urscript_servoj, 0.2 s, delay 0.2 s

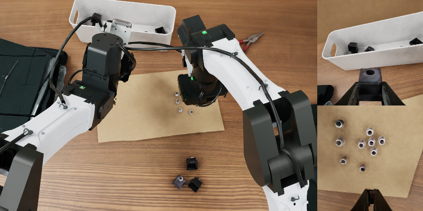R joints 22 131 107 -67 -3 10, 405 -82 68, -3 4 -100, 20 -98 -4, 7. L joints -21 107 64 10 -19 6, 502 123 166, 87 2 -49, -12 -96 -25, 24. Camera 6 -7 910, 42 2 -91, 1 -100 -2
servoj([0.3854, 2.2830, 1.8705, -1.1663, -0.0547, 0.1711]) # right
rq_move(234) # right
servoj([-0.3725, 1.8609, 1.1257, 0.1817, -0.3301, 0.1051]) # left
rq_move(189) # left

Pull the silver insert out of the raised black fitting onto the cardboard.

servoj([0.3772, 2.3330, 1.7788, -1.0351, -0.0080, 0.1458]) # right
rq_move(255) # right
servoj([-0.2409, 2.1248, 1.6318, -0.2349, -0.0760, -0.0222]) # left
rq_move(255) # left
